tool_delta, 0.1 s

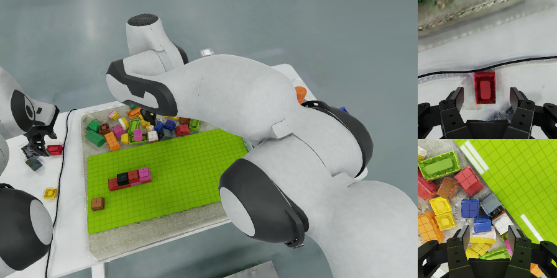R -162 665 548, -5 100 -2, -38 -3 -92, 50. L -538 758 496, -3 100 4, 0 4 -100, 60. Camera 809, 0 82 57, 100 0 0

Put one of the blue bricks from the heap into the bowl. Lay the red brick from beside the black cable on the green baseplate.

R491490518504505498501 L498496502501501500500
